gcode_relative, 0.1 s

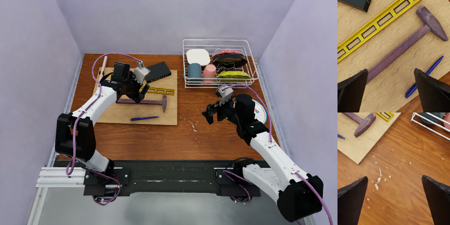R 276 -168 172, 73 53 -42, 59 -81 -1, 86. L 380 178 138, 57 -41 -71, -66 -75 -9, 73. Camera -184 51 936, 49 -3 -87, 0 -100 3

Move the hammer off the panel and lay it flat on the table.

T1 G91 G1 X0.0 Y0.0 Z0.0 A0.1 B0.0 C0.1 S85.6
T2 G91 G1 X2.8 Y-3.5 Z-2.8 A3.1 B2.2 C-4.1 S68.0
